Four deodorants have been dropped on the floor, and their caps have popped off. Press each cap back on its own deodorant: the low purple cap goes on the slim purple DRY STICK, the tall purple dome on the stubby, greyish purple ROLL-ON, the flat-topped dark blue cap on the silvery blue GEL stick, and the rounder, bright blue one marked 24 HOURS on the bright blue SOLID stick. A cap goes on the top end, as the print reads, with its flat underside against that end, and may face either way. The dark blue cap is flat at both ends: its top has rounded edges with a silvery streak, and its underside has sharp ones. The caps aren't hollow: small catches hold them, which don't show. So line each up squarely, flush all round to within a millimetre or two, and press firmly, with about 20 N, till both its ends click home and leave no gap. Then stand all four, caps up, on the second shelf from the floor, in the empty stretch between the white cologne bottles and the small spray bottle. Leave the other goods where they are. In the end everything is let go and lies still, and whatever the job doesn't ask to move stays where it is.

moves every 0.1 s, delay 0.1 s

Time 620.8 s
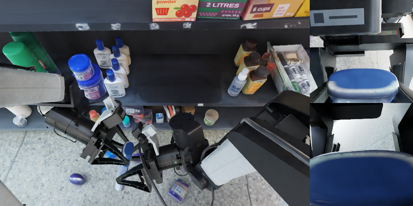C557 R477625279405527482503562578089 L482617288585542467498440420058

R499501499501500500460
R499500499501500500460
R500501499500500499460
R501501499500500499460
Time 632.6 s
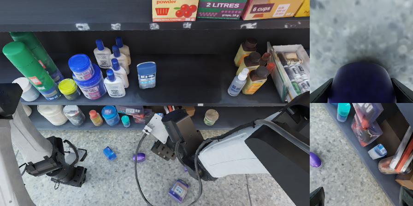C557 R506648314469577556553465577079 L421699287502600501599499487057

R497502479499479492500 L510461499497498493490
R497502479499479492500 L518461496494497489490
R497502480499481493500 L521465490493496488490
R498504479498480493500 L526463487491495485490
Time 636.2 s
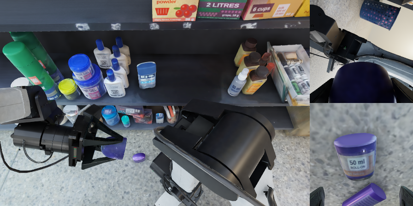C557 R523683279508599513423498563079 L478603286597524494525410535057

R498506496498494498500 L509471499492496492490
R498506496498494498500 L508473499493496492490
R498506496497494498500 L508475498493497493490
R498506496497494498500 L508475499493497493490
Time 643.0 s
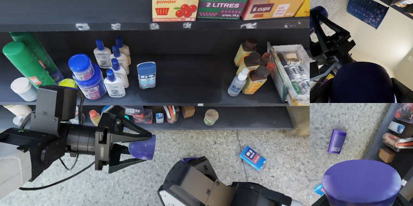C557 R526629282497583555457449575053 L495595283599515495516413547057

R506446513523523512490 L514497507506498498490
R508450513524524513490 L514495508506497497490
R509453513525524514490 L514493510507497496490
R509454513526524515490 L510492510507497496490
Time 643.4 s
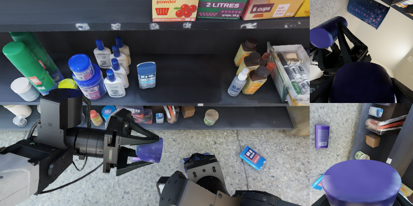C557 R527619283501574568473435571053 L498597283599515495516414548057

R508452514527524516490 L506494510506498497490
R507451514528524517490 L504495510505498498490
R507452514528524516490 L503498508505498499490
R500457512525520514490 L503499507505498500490
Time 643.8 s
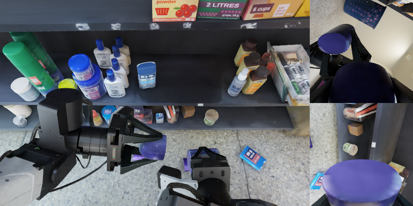C557 R528610285507561579493421561053 L500595284599513496513412546057

R494460511522517512490 L503499506504499500490
R493466509518512510490 L502500505504499500490
R491471507515508509490 L502499504503499500490
R491475506513505507490 L501498503503500499490
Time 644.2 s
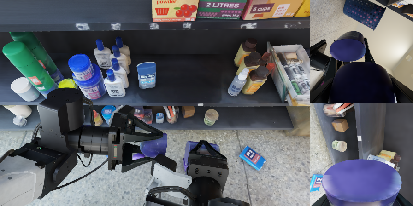C557 R526605287515552584507415552053 L500595285599513497513412545057

R489477505511503505490 L501498501
R488478505510502504490
R489478505510501504490
R490479505510501504490
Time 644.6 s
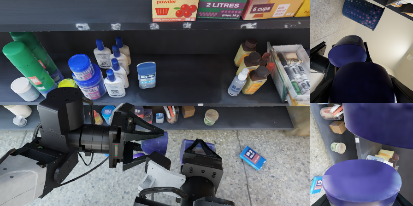C557 R523604287516551585510414550053 L501595286599512498512410543057

R490479505510501504490
R490479505510501503490
R492479505510501503490
R495480505509501503490
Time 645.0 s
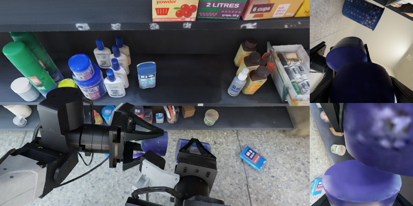C557 R521603287516550585510414549053 L501595286599512498512411543057

R497480504509501503490
R498480504509501503490
R498481504509500503490
R498481504509500503490
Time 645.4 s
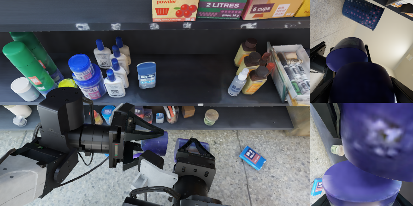C557 R520603287517550585511413549053 L501595286599512498512411543057

R498483504508500502490
R499486504507501502490
R500490503505501502490
R501495501503500501490
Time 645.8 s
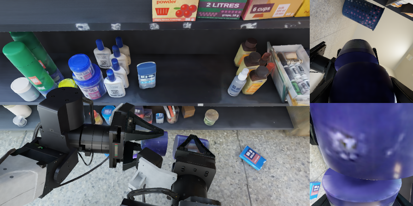C557 R519599288516545588513411544053 L501595286599512498512411543057

R501497500
hold
hold
hold
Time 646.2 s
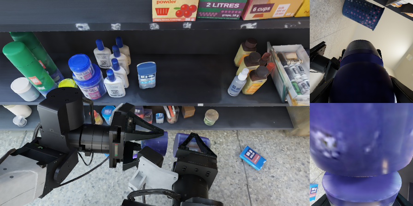C557 R519598288515543589514410542053 L501595285599512498512411543057

R500502500
R500502500
R500502500
R500502500
R500502500
R500502500
R499500500 L501500500500500501490
R498498500500500498490 L503500500
R496498500 L504500500
R495498500 L504500502
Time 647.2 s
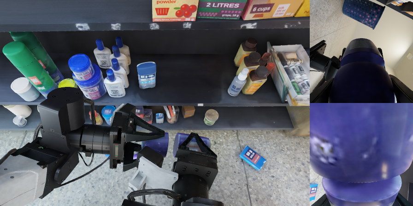C557 R519598288515543589513410542053 L501595285599512496513411543057

R494498500 L503500503
R494499500 L503500505
R494499500 L503501506501497502490
R493499500500500501490 L503500506501498502490
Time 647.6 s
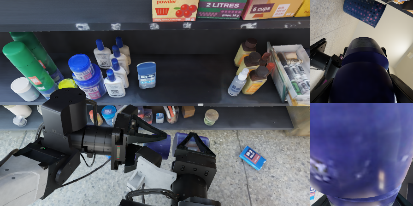C557 R519597288516543589512410542053 L502595284599512495513411544057

R491498500503500502490 L503500505500498501490
R490498500505500503490 L503499504498498501490
R488497501505501505490 L503499503
R488495502505501506490 L504499502
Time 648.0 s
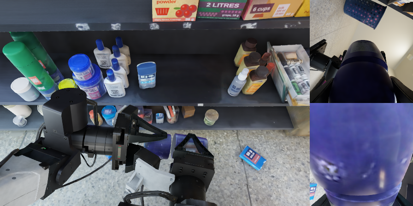C557 R518598288515543589511410542053 L502595284599513496513412545057

R485493503502500508490 L504499501503501500490
R482492504498499510490 L503498500507502500490
R472488504500498517490 L505498498507503500490
R461484504502498524490 L507498496506504500490
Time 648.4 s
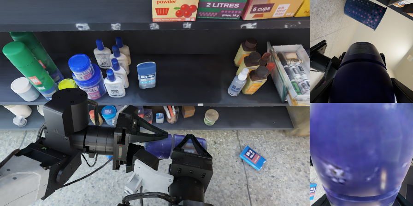C557 R518598288515544589510410542053 L502596284599514497514411544057

R451477504507498530490 L509499493502505500490
R440471504511498536490 L512499491499505500490
R442470504513498535490 L512499490497505501490
R443469504515498534490 L512500490495505501490
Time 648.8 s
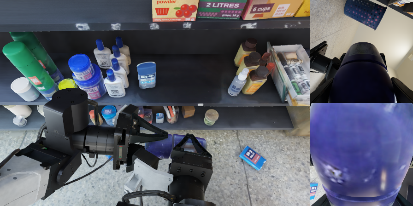C557 R517598288515544588510410543053 L503596285599514497514411543057

R443469503515498535490 L511499490496506500490
R444469503514499537490 L511499490498506500490
R446472504508498536490 L509499492502505500490
R445474504503498537490 L508499493506505500490
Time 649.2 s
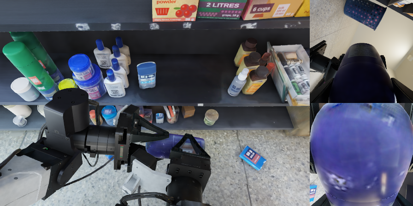C557 R517598288515543589511410541053 L503596285599514497514412545057

R444473504503498537490 L508499493506505500490
R444473504503498538490 L508498493505505500490
R454477504503498531490 L507498495505504500490
R464480504502499525490 L506498497505503500490
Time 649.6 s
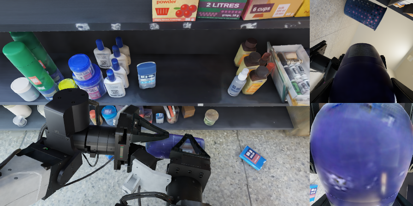C557 R517598288515543589511410542053 L503596285599514497514412545057

R473484503501500519490 L504498498505502500490
R483487503501500512490 L503498500505502500490
R492491502500501506490 L502498502504501500490
R501494502500502501490 L501498503504500500490
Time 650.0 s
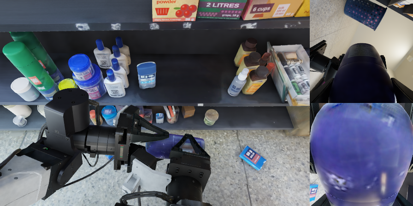C557 R517598288515544589511410542053 L503596284599514497514412545057

R501495502 L501498503504500500490
R506497501499502497490 L500498504504499500490
R511499501499502494490 L499498505504499500490
R516501500498502491490 L498498506504498500490
R518502500498503490490 L498498506504498500490
R517502500498503490490 L498498506504498500490
R517502500498502490490 L499498506503498500490
R517502500498502490490 L499498505503498500490
R517502500498503490490 L499498505503499500490
R517502500498503490490 L499498505503499500490
R517502500498502490490 L499498505503499500490
R513501500498502492490 L499498504503499500490
R510501500498502494490 L500499503
R507501500499501496490 L500500502
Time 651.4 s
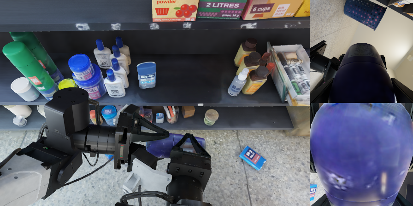C557 R517597288515543589511410542053 L503595285599514497514412545057

R504500500499501497490 L501500501
R501499501499501499490 L501500501502500500490
R500499501
hold
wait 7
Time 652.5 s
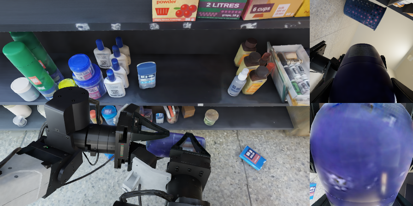C557 R517597288516543589510410542053 L503595285599514497514411544057

hold
R500500499500500501490 L500500499
L499501499500500500490
L499501499500500500532
L499501499500500500532
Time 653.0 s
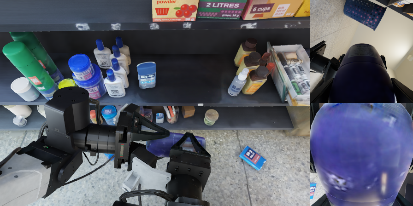C557 R517597288516543589510410542053 L503595285599514497514411544059

L499501499499500500527
R496500499501499504490 L499501498494500500500
R494500500501499505490 L499501498493500500500
R495500500501499505490 L499501498493500500500
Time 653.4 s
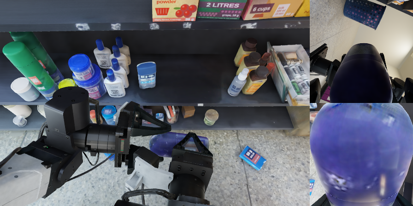C557 R519597288518543588508410542053 L503595285599514497514409538088

R495500500501499504490 L499501498493500500500
R496500500501499504490 L494500498494500500500
R497501500 L489499499496500500500
L485498498497501500500
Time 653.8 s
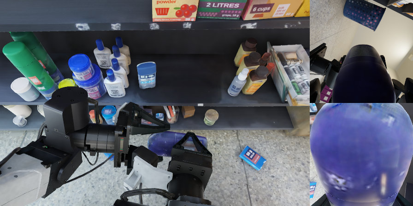C557 R518597288517543589511410542053 L502595286599514499513410542088

R500502499 L484497494498503500500
R501502499 L485495492499504500500
R502502499 L486492493500505499500
R502502499 L486491493500505499500
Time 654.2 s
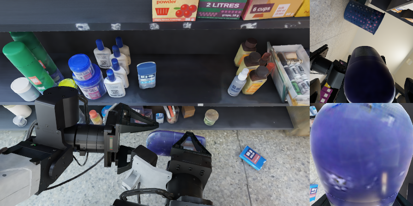C557 R517597288516543589513410542053 L497596287599515501513411545088

L485491492500505499500
L485492491499505498500
L485493489498505498500
R508500508503502506490 L490510491499504504500
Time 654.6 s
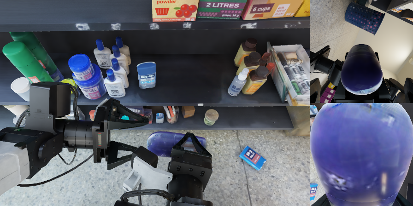C557 R517597288516543589512410542053 L492595288599516501514410541088

R515500516505504513490 L494524492501502511500
R520499522507506518490 L497535494503501517500
R517496526508507520490 L497542500506499521500
R510496526509506521490 L498547502506499523500
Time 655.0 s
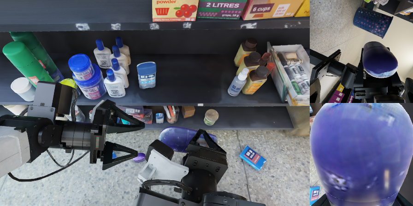C557 R524599292516542589523411538053 L489601289597526503523410537088

R508497526509505521490 L498551501506499524500
R507496527509504523490 L498551504508498525500
R506494529509504525490 L497550508510498525500
R504493531510504527490 L497550510510498525500
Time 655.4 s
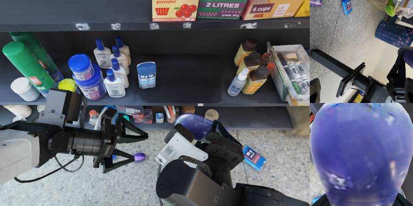C557 R532600299517538591542414529053 L488615289588547507543416534088

R501493532511503528490 L496549512510497525500
R497493532512502529490 L496549513511496525496
R494492533513501530490 L495548514511496525500
R490491534514501530490 L495547515512495525500
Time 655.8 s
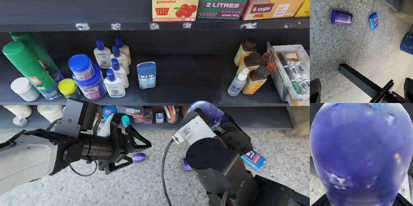C557 R538603306518536591561423519053 L487630291574567512562427528086

R488493534514501530490 L494546517512495525500
R484495533515502531490 L494545517513495525500
R483494533516503533490 L493543519513494525500
R479494534517503534490 L493543519514494524500
